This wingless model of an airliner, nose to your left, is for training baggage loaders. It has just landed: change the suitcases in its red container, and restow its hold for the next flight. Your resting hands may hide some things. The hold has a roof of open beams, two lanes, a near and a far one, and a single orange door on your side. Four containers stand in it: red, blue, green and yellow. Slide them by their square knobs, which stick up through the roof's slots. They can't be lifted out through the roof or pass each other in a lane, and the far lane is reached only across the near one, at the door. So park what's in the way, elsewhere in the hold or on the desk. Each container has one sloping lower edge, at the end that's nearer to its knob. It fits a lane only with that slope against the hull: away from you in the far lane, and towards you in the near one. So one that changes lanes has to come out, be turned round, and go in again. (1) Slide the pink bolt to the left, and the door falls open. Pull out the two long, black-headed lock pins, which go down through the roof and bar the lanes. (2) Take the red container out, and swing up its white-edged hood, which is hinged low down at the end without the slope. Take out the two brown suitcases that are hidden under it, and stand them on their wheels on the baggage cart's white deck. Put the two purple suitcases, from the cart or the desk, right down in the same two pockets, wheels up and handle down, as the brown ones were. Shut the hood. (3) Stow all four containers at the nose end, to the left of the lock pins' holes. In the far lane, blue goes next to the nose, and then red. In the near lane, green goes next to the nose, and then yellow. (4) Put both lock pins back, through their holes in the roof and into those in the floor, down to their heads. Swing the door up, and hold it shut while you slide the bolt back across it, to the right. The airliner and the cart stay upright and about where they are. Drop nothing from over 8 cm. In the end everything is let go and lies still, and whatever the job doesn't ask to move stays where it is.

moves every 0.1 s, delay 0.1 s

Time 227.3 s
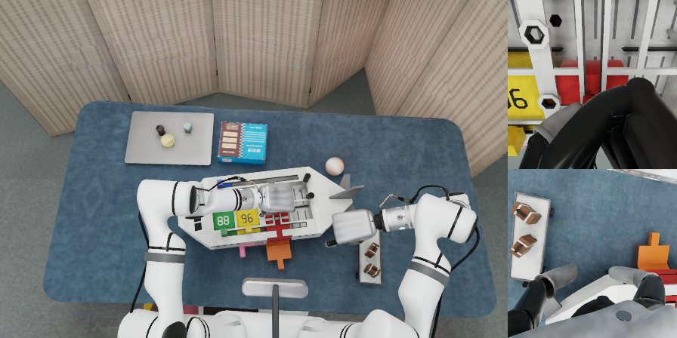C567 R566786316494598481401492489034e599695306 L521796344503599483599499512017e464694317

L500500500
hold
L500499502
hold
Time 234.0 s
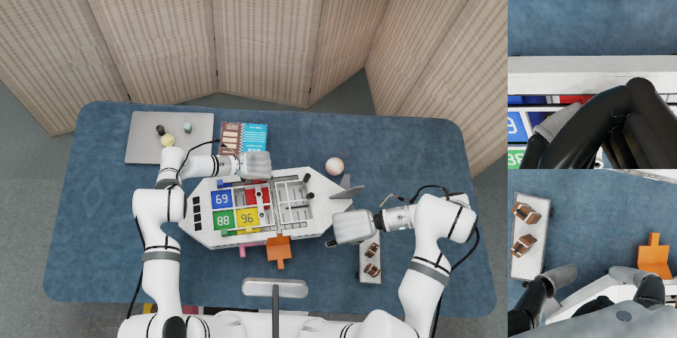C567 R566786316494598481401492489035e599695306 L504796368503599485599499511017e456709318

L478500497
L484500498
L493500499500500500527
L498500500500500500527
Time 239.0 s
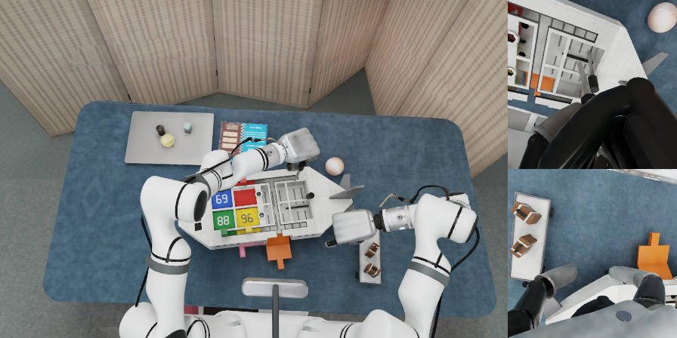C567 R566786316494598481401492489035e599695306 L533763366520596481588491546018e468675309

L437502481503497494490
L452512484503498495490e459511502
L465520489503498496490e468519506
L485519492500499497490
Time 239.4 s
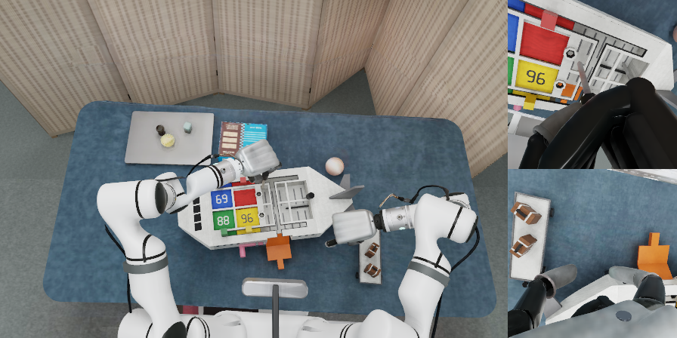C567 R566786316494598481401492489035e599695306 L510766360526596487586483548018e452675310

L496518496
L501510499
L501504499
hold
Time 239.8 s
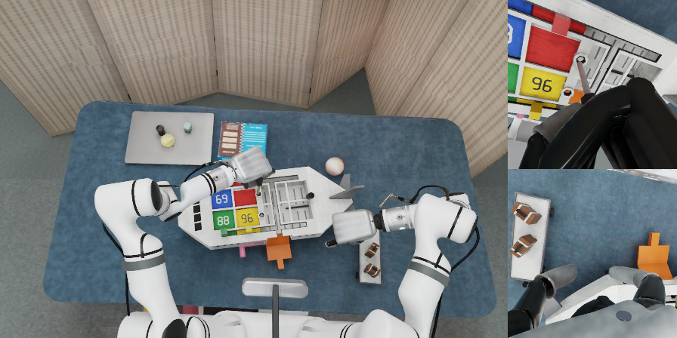C567 R566786316494598481401492489035e599695306 L508772359528595486585482549018e449680312

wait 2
L500502499501500499490
L500503499502500497490
L500506499
L500507500
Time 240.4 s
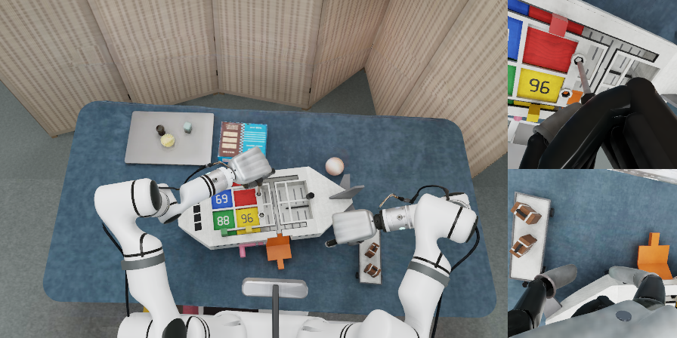C567 R566786316494598481401492489035e599695306 L508773358530595488585480549018e448682313

L500507500
L500507500
L500508500
L500505500
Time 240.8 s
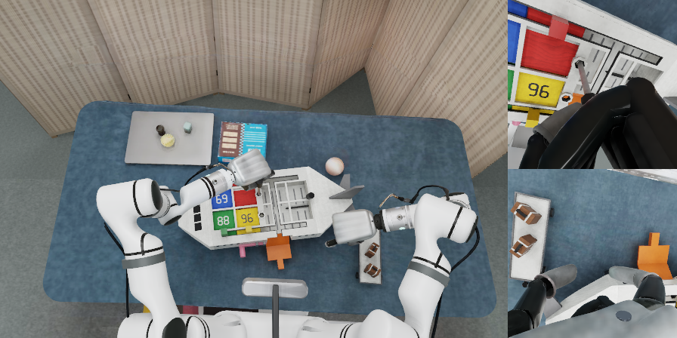C567 R566786316494598481401492489035e599695306 L508775358530595488585479549018e448685314

hold
hold
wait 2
L500508500
L500517500
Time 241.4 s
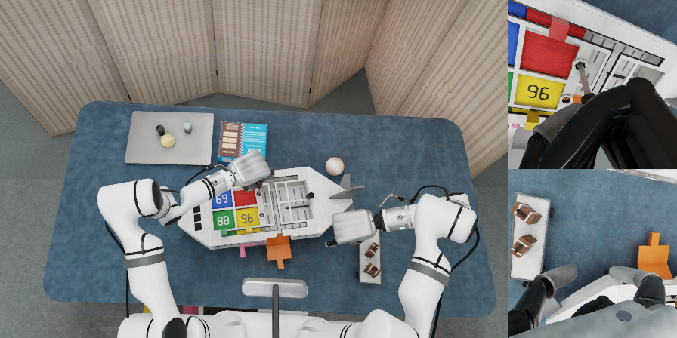C567 R566786316494598481401492489035e599695306 L508777358530595488585479549018e448687314

L501525500
L501530500
L501527499
L501522499
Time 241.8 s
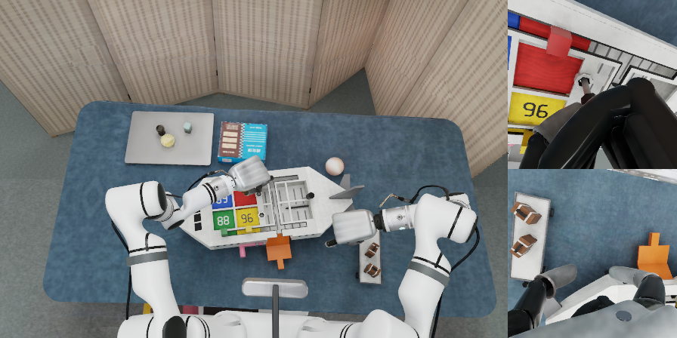C567 R566786316494598481401492489035e599695306 L508786359530595488585479548018e448695317

L500512499
L500503499
hold
hold
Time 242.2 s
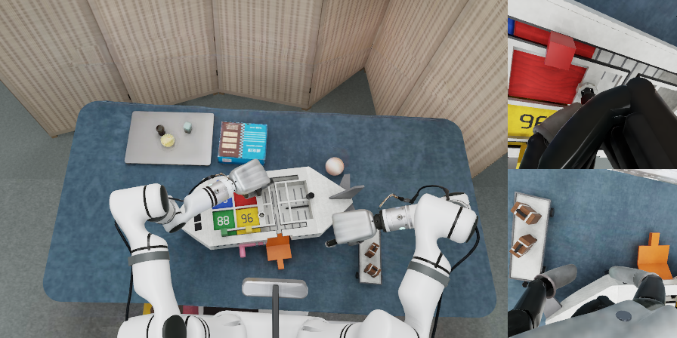C567 R566786316494598481401492489035e599695306 L508792358530595488585479549018e448700317

hold
L500503500
L500506500
L500508500
L500508499
L500505499
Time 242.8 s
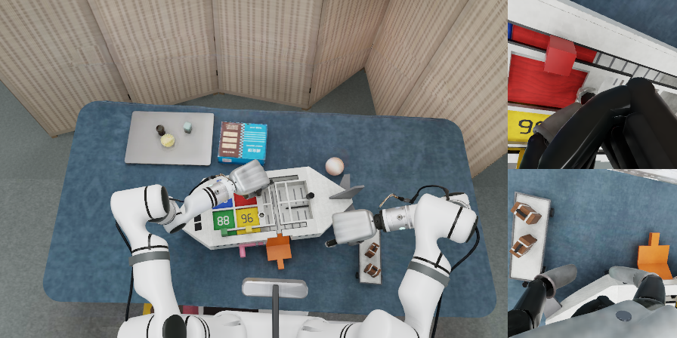C567 R566786316494598481401492489035e599695306 L508794359530595488585479549018e448702318

L501502499
L500500500
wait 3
L500500500500500500527
L500500500500500500527
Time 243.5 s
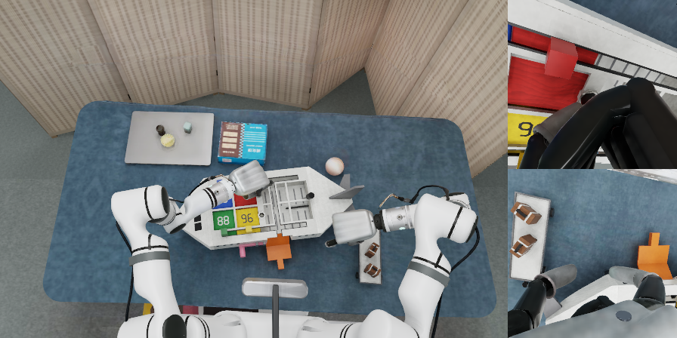C567 R566786316494598481401492489035e599695306 L507794359530594488585479549018e448703318

L500500500500500500517
L500500500500500500505
hold
hold
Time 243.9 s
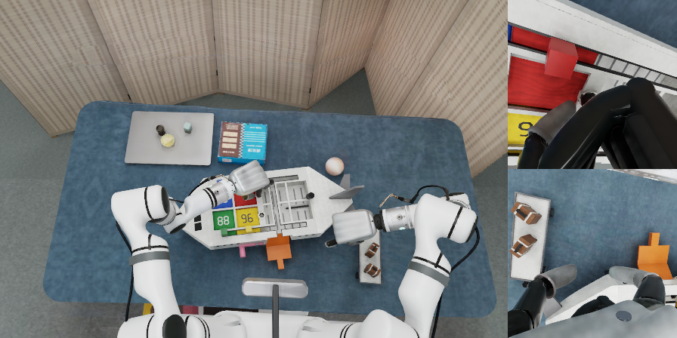C567 R566786316494598481401492489035e599695306 L507794359530594488585479549034e449702318

hold
L500487500
L500474500500501500500
L523471499503513505500
L545475496505524509500
L561483494507528510500
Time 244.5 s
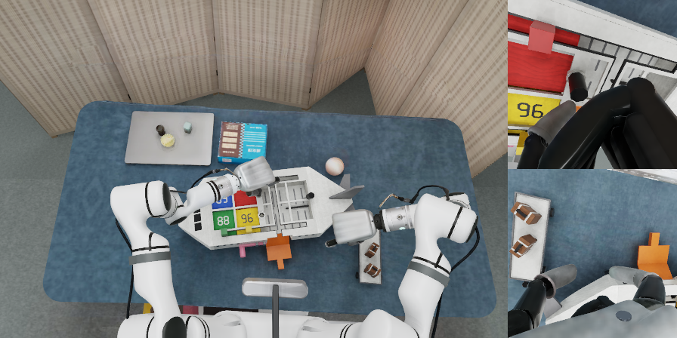C567 R566786316494598481401492489035e599695306 L511787358527595486588481543034e451695317

L562494494507527510500
L563506491506528511500
L561511494507529511500
L537520497505521508500
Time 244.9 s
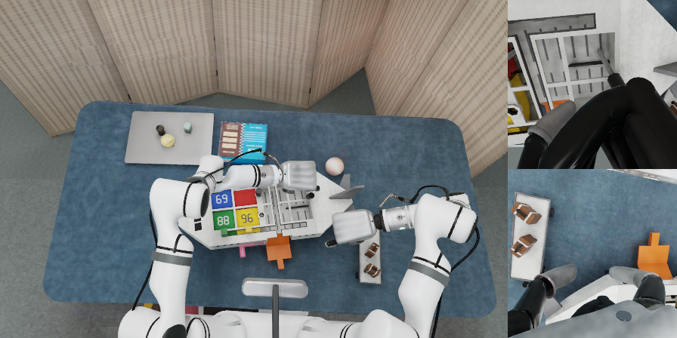C567 R566786316494598481401492489035e599695306 L541782355508599488600492499034e471695316

L515527499504514505500
L499529501501506504500
L497524501
L497513501
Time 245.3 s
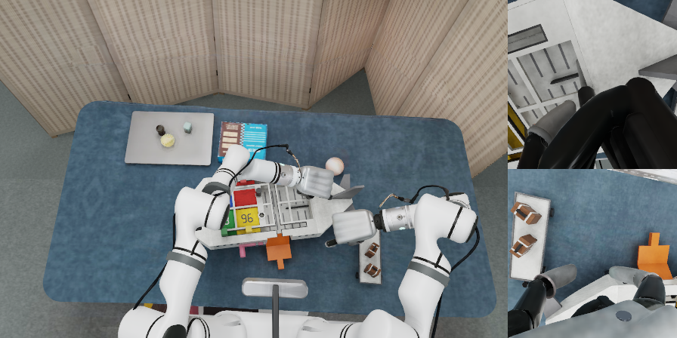C567 R566786316494598481401492489035e599695306 L548791355500600492598499482034e479708315

L498505499
hold
hold
hold
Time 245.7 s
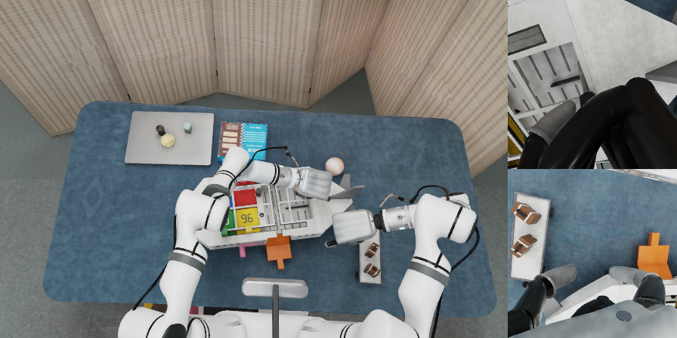C567 R566786316494598481401492489035e599695306 L547793355499600491598499482034e479711315

hold
L499500501
L499500501500498499500
L499501501500498499464
L500500500500499500464
L500500501500500500487
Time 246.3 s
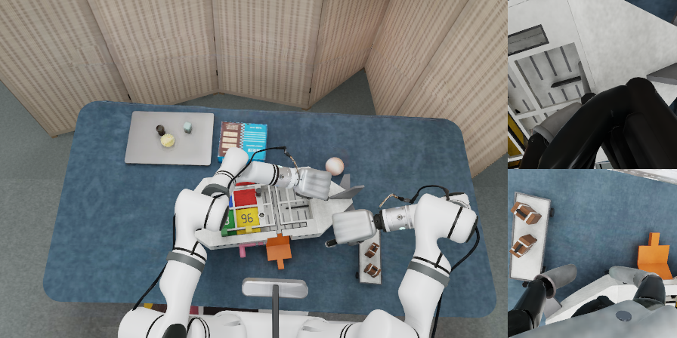C567 R566786316494598481401492489035e599695306 L547793355500600492599499483018e479711315

L500500500500500500487
L500501499500500500487
L500490500
L500479501
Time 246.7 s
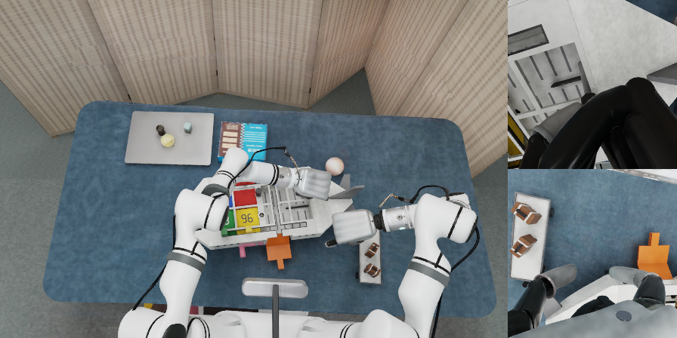C567 R566786316494598481401492489035e599695306 L547793355500600491599499483018e479709315

L501459501
L501445500
L492440498499500498490
L480445493497501497490
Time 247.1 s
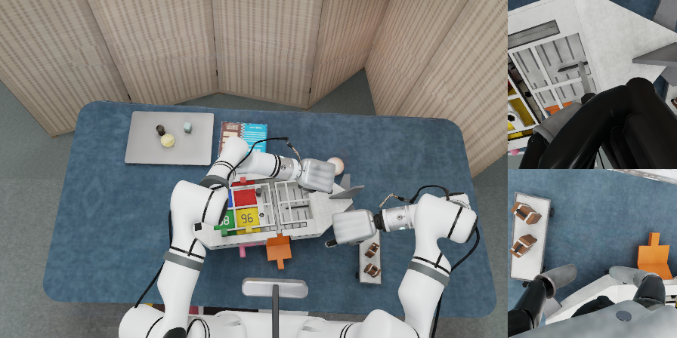C567 R566786316494598481401492489035e599695306 L547779355500600491599498483018e479697315

L458466485495501496490
L443483479494502495490
L434501476491501495490
L437504476491501494490
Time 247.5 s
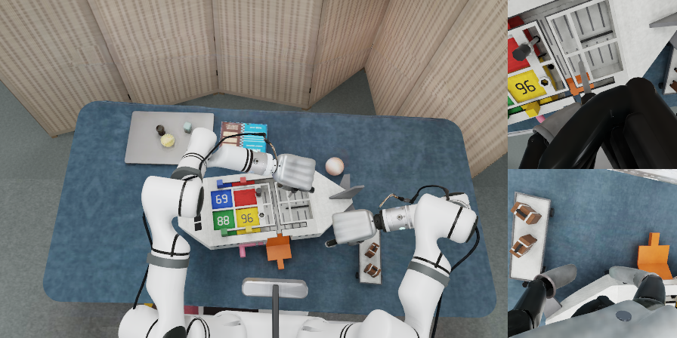C567 R566786316494598481401492489035e599695306 L529763348507598482598490481018e467684314

L450514480492500496490
L464520486494500497490
L483521492496501498490
L494520497
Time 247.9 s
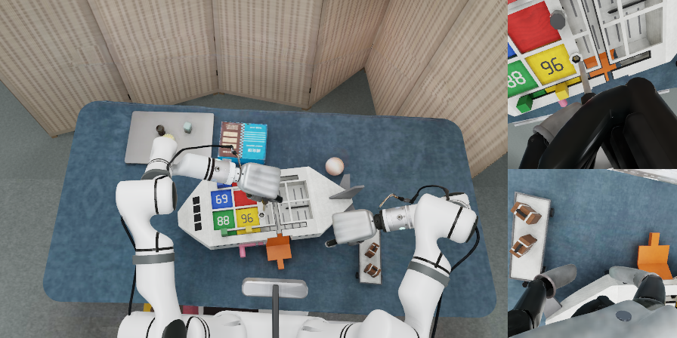C567 R566786316494598481401492489035e599695306 L511768343512595473597482482018e455689316

L499511498
L500503499
hold
hold
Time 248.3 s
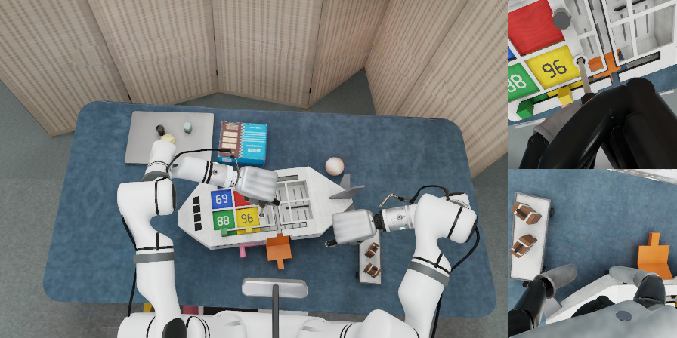C567 R566786316494598481401492489035e599695306 L510772342512595472597482482017e454694317

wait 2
L500502498
L499503497
L499506498
L499507500
L500508500
L500508500
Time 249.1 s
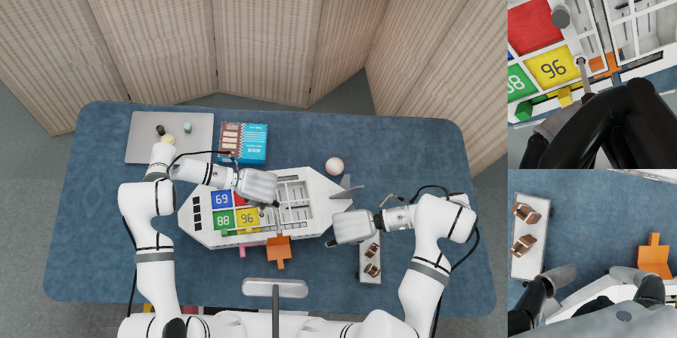C567 R566786316494598481401492489035e599695306 L510774342512595472597482482017e454695317

L500508500
L499505501
L499502500
hold
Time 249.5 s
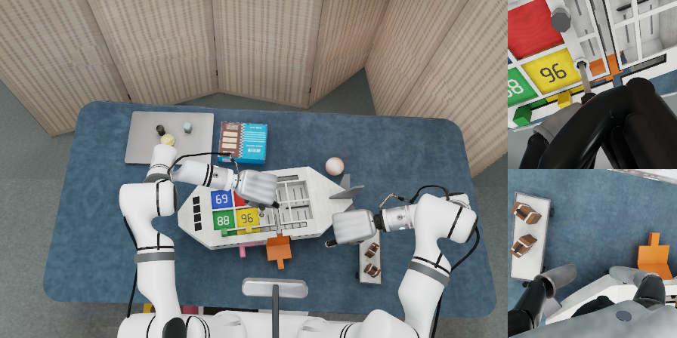C567 R566786316494598481401492489035e599695306 L510777342512595472597482482017e454697318

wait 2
L500509500
L500518500
L500527500
L500531500
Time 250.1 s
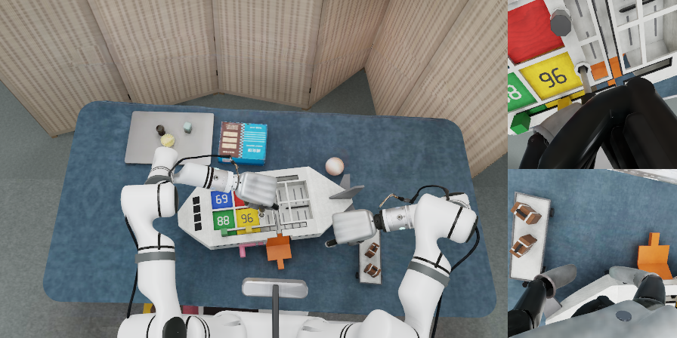C567 R566786316494598481401492489036e599695306 L510781342512595472597482481017e454701318

L500528499
L500523499
L500513500
L500505500
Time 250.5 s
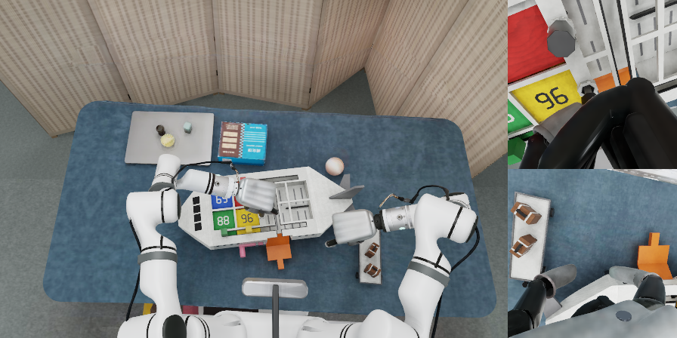C567 R566786316494598481401492489036e599695306 L510791342512595472597482481017e453711318

hold
hold
hold
L501503499
L501506499
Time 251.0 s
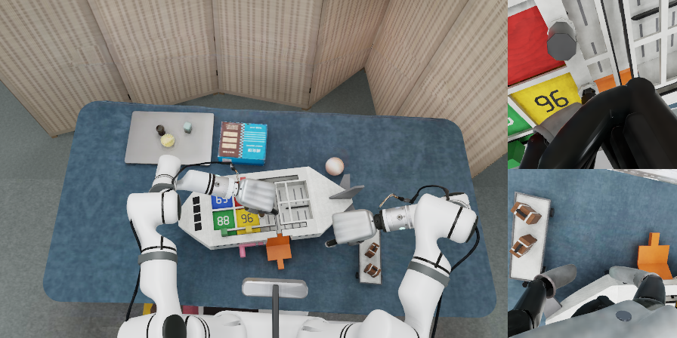C567 R566786316494598481401492489036e599695306 L510792342512595472597482482017e453712318

L500507500
L500508500
L500505500
L500502500
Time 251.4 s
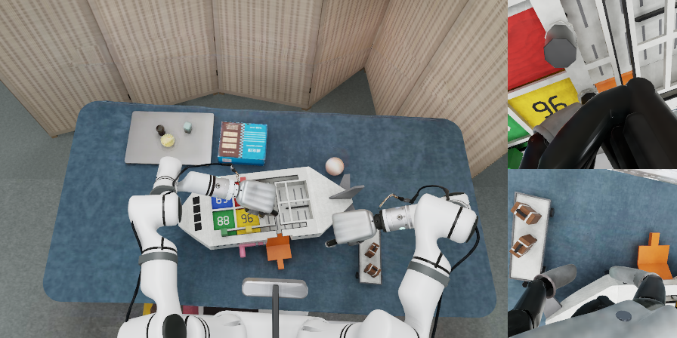C567 R566786316494598481401492489036e599695306 L510795342513595472597482482017e453715318

L500500500
hold
hold
hold
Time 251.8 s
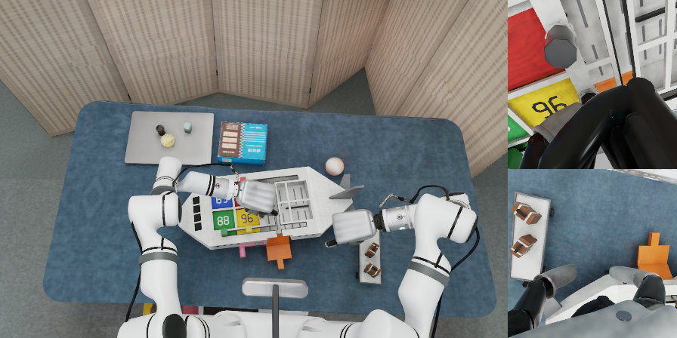C567 R566786316494598481401492489036e599695306 L510795342513595472597482482017e453715318

L500500500500500500527
L500500500500500500527
L500500500500500500517
L500500500500500500505
hold
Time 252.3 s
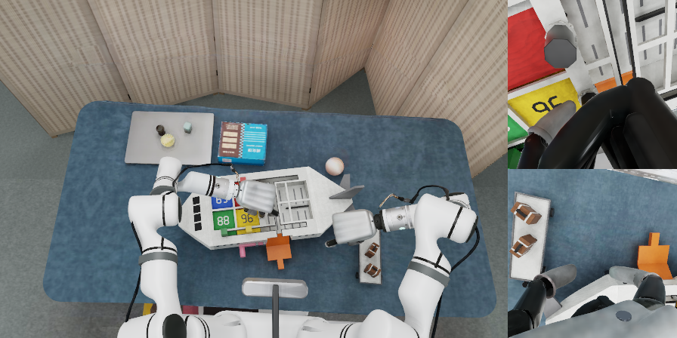C567 R566786316494598481401492489036e599695306 L510795342513595472597482482034e453714318

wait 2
R497503498505500500500 L500482500
R494506496510499500500 L500464500
R481517489517498501500 L478465494
R469529484524497501500 L456476484
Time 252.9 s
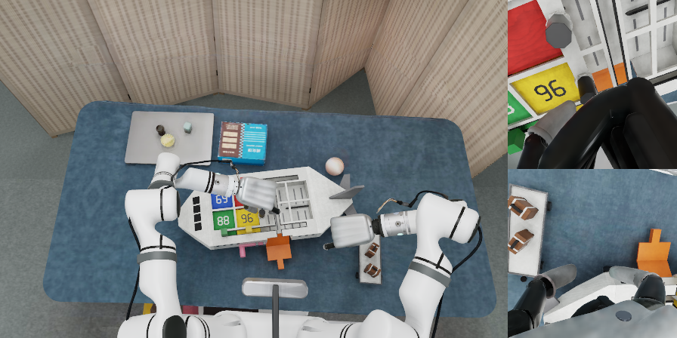C567 R564788315494600494401494486036e600694305 L509786341513595472596481482034e452707318

R462538477524498501500 L442492477
R460542476525499501500 L441498476
R459545474523499502500 L443504475
R459546475523499502500 L447504478
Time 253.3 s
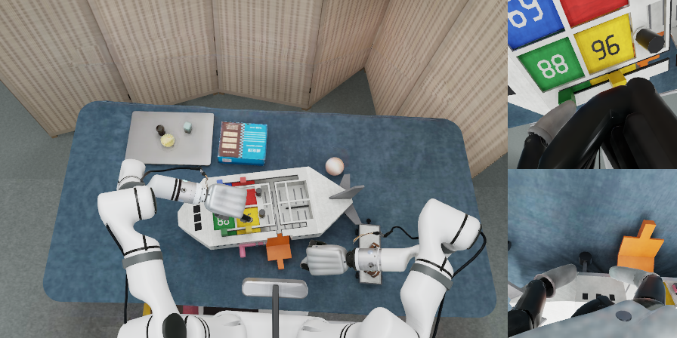C567 R548804309494593536402502479036e604704303 L487782333513595472596482481034e441701316

R461547478523498502500 L461504484
R464546480522498503500 L474503489
R477538490515499502500e498559469 L488501495
R488530497508500502500 L495501498
